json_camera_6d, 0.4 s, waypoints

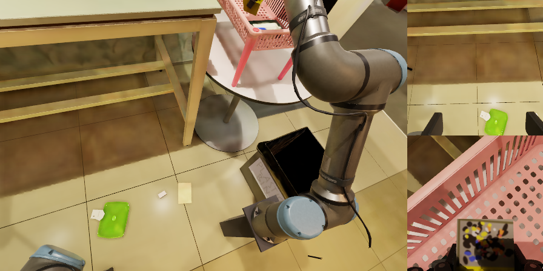R 194 -536 748, -40 32 86, 39 -79 48, 57. L -569 25 278, -30 0 95, 93 -22 29, 88. Camera 1394, 15 -47 -87
{"right": {"position": [0.194, -0.536, 0.748], "rotation": [-0.829, -0.528, -0.186, 0.393, -0.786, 0.477], "gripper": 0.057}, "left": {"position": [-0.569, 0.025, 0.278], "rotation": [-0.210, -0.975, -0.065, 0.931, -0.220, 0.291], "gripper": 0.088}}

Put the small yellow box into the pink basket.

{"right": {"position": [0.196, -0.538, 0.802], "rotation": [-0.808, -0.568, -0.156, 0.441, -0.759, 0.480], "gripper": 0.025}, "left": {"position": [-0.569, 0.025, 0.278], "rotation": [-0.210, -0.975, -0.065, 0.931, -0.220, 0.291], "gripper": 0.088}}
